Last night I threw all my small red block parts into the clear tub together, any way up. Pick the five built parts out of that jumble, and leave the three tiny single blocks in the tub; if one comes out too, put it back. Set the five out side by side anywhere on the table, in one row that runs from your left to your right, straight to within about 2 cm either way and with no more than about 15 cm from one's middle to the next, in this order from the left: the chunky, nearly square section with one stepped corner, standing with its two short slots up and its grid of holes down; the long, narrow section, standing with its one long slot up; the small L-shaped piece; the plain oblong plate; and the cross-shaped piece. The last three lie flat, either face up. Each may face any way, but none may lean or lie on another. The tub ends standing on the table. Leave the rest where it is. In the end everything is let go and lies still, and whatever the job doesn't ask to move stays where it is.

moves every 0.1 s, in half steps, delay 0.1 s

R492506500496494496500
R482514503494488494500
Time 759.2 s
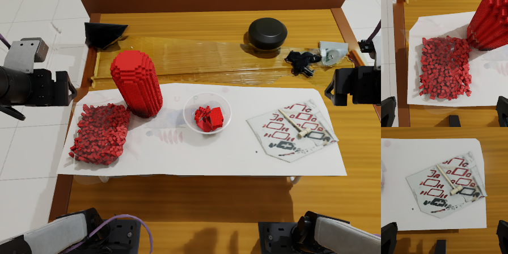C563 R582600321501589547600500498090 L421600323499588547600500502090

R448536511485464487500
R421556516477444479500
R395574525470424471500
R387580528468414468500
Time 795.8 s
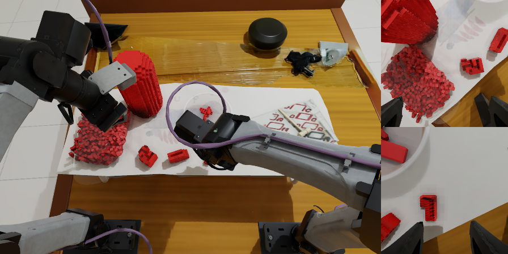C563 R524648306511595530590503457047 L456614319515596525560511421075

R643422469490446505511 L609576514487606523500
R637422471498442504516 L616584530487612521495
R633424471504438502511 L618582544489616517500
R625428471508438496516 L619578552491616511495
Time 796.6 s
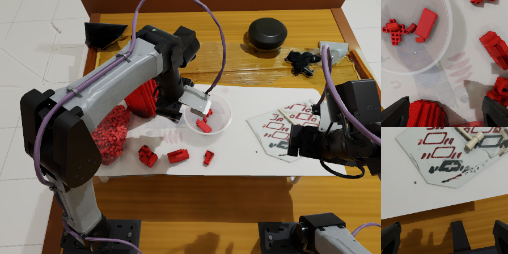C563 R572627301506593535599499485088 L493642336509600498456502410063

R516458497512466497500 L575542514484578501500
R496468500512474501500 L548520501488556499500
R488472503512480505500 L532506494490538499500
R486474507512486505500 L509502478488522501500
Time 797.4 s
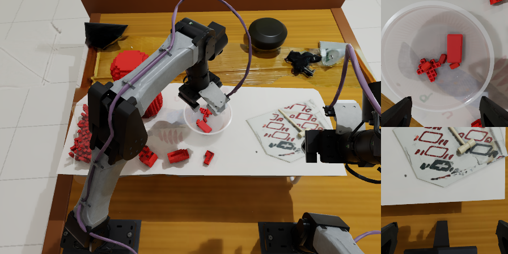C563 R575624299504593537600497497089 L505645343510599496428504431060

R492486506508496504500 L501512472486504503500
R496494504 L501512476488502503500
R498498504 L499512482490502503500
L499506490494500502500
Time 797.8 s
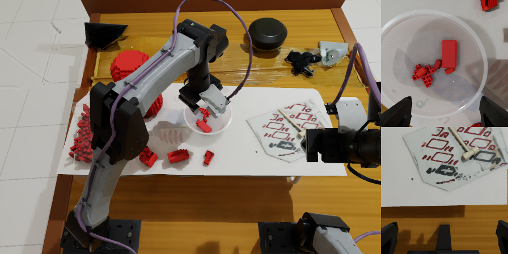C563 R574622300500591540600500500089 L505646340509599491427500432060

L498502496
hold
L500496504
L500496504
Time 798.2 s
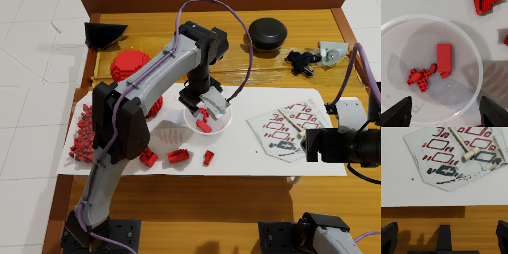C563 R574622300500591541600500500089 L505647339508599489426498432060

L500496504
L500498504
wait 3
L504504504502496498494
L510510505504492496494
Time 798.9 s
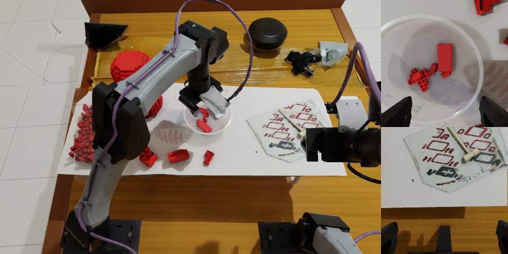C563 R574622300500591541600500500089 L505647339508599489426499432057

L514538505506494496488
L516562501506496496488
L518574497506498496489
L524570503510498493495
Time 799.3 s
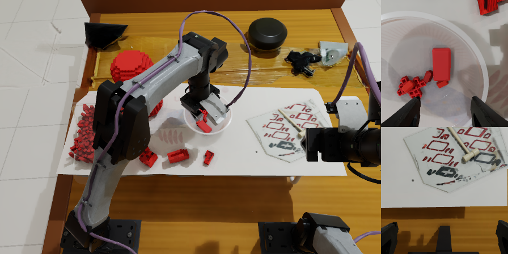C563 R574622300500591541600500500089 L505658337505599486428494431042

L524558507512498491500
L522554507512498491500
L518544507510498491500
L516538505508498494500
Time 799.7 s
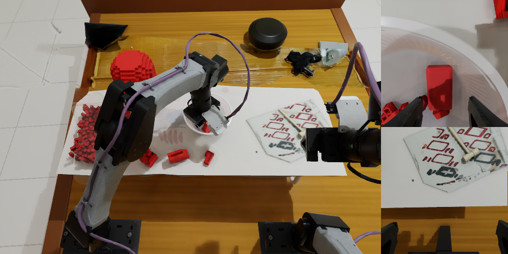C563 R574622300500591541600500500089 L506669336506599487428496431040

L512524505506498496500
L508520502
L506516498
L502514494
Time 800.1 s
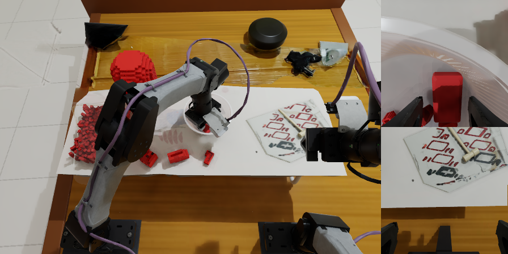C563 R574622300500591541600500500089 L507671337508599489428499430040

L502510494500500500494
L502510496500500500494
L502508496500500500488
L500508496500500500488
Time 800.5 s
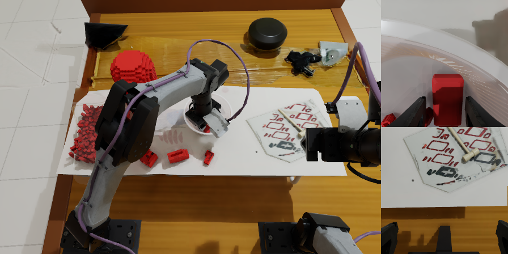C563 R574622300500591541600500500089 L508672337509599490428499430030

L500508496500500500488
L500504496500500500488
L500504498500500500488
L500502498500500500494
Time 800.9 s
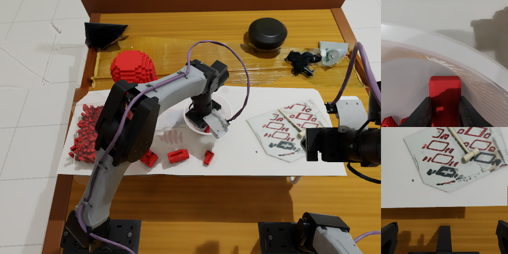C563 R574622300500591541600500500089 L508672337508599490428499431023

L500504498500500500494
L498496496500500500494
L498488494498500502504
L496462492
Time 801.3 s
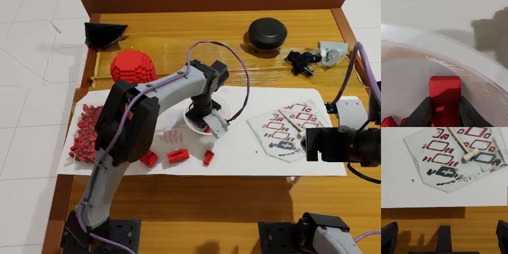C563 R574622300500591541600500500089 L508672337509599490428499431023

L493436488
L494402492
L496372500
L500374506
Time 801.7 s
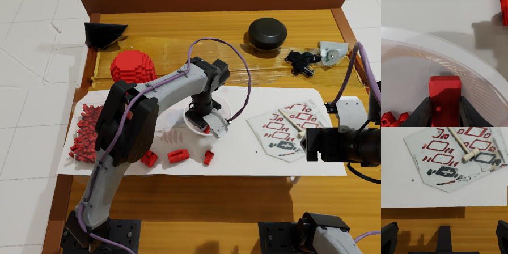C563 R574622300500591541600500500089 L508666336507599488428496431023

L498392504504498496500
L492428494
L487450491
L492458496
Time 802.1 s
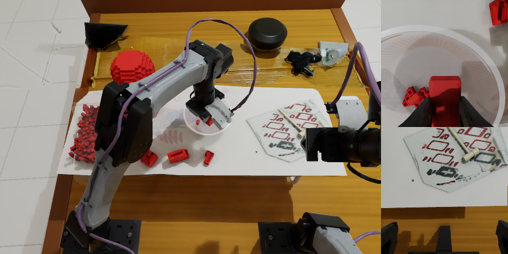C563 R574622300500591541600500500089 L508658337508599489428498431023

L496458500
L496458502
L498458504506500496500
L498460504506500496500
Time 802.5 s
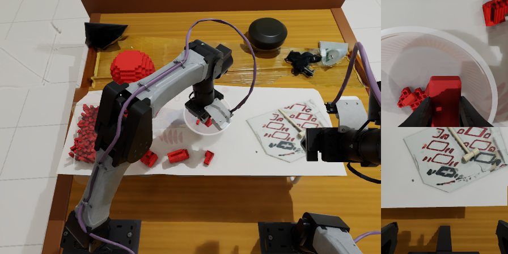C563 R574622300500591541600500500089 L508657336507599488428496431023

L500470504
L498486502
hold
L498508500
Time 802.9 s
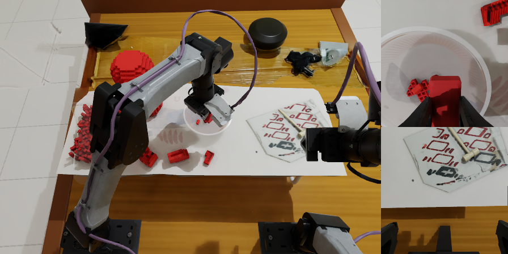C563 R574622300500591541600500500089 L508651336509599490428500430023

L500508500
L500508500
L500508500
L500508500
L500506500
L500506500
L500506502
L500506500
L500506500
L500506500
L500506502
L500506502
L500506500
L500504500
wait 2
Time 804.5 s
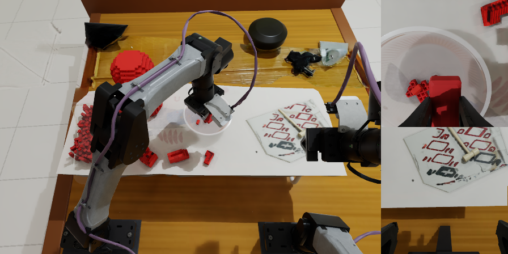C563 R574622300500591541600500500089 L508652336509599490428499430023

L509498489
L519492479
L545482440502502498500
L573474402502506498500
L588488377504508496500
L594492379508508492500
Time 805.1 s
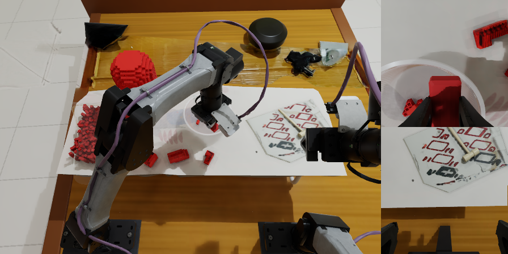C563 R574622300500591541600500500089 L514654327506599487426496433023

L573520408507502490500
L557546441507498490500
L535562474507494490500
L522564497507494490500
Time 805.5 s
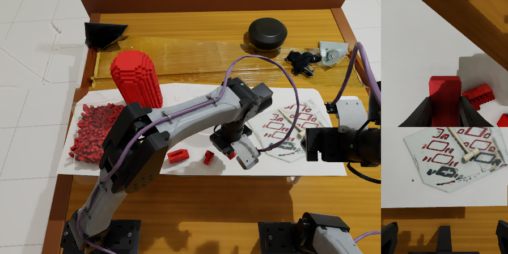C563 R574622300500591541600500500089 L525661309504599487421495439023

L516554507507494490500
L515548509506496492500
L510538507504496494500
L506532504
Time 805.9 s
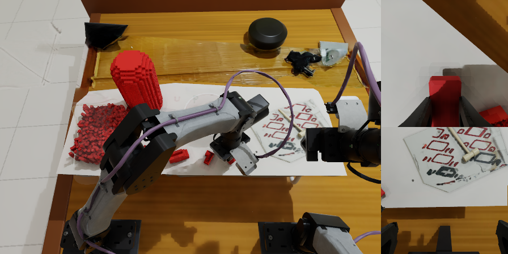C563 R574622300500591541600500500089 L526669309507599489422498437023

L502520500
L502512500
L500508500
L500506500
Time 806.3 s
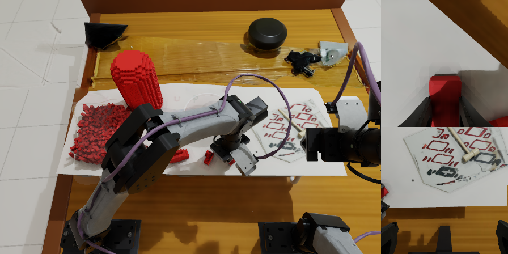C563 R574622300500591541600500500089 L526672309508599490422499437023

L498506498
L498506498
L498504498
hold
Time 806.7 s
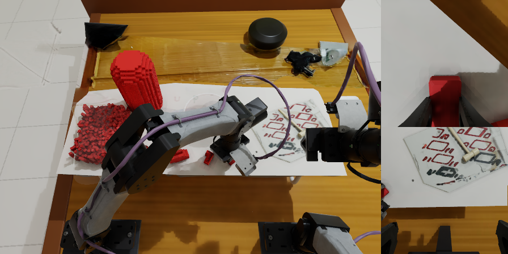C563 R574622300500591541600500500089 L526673309508599489423499436023

hold
hold
L502498500500500500521
L502500500500500500521
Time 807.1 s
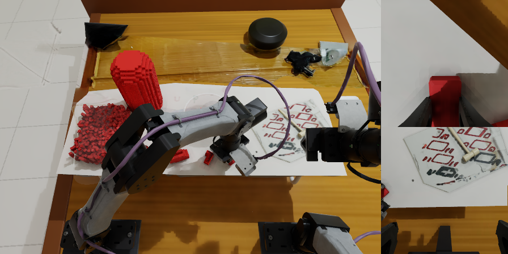C563 R574622300500591541600500500089 L526673309508599489423499436030

L500498500500502500514
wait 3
L496490498500500502500
L494480496
L490446503498486504500
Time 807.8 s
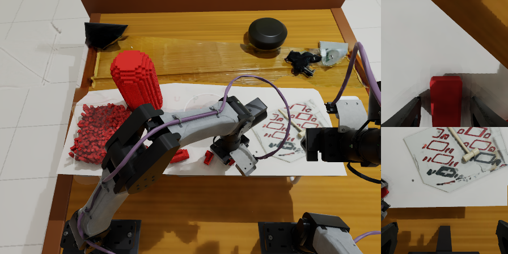C563 R574622300500591541600500500089 L526673309507599489423499436043

L489414511498474504500
L489392529500444504500
L486382543504420502500
L477396551502398504500
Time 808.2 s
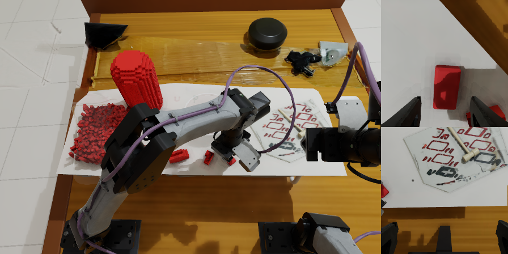C563 R574622300500591541600500500089 L526664311507599489437496423043

L471412556502388506500
L471428556502384506506
L471436554502382506506
L473438553502384504507
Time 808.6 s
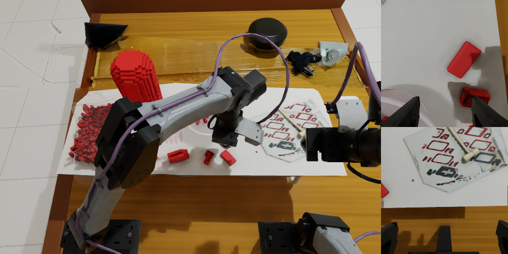C563 R574622300500591541600500500089 L524656318509599492478495403047

L475436555504384502500
L477440559504384500505
L475448559504384500500
L475458561504380498505
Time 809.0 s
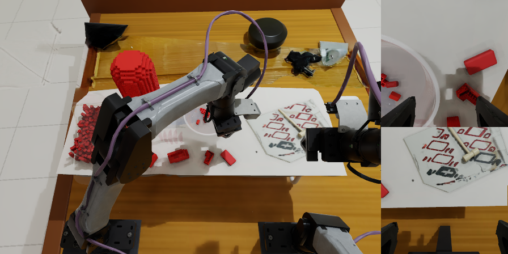C563 R574622300500591541600500500089 L521649326511599498539493408055

L473470563502374498500
L473480565502374496505
L475486567502376496500
L477494567502378494505
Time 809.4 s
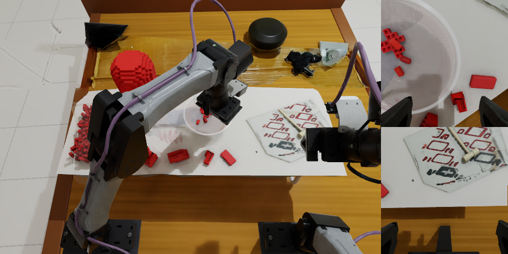C563 R574622300500591541600500500089 L517646334513599502583491445061

L480500569504378494500
L479504567504384494505
L480504569504388492500
L483502563506402492505
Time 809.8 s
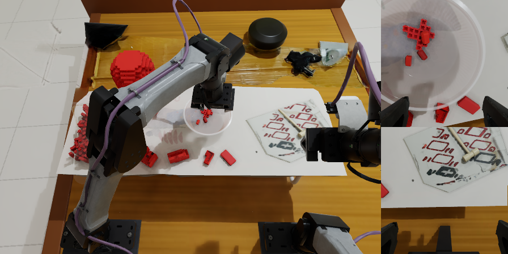C563 R574622300500591541600500500089 L515647341513599506599488498067

L485498557506416494500
L488496547508440498500
L492496536508460500500
L491496528508476502500
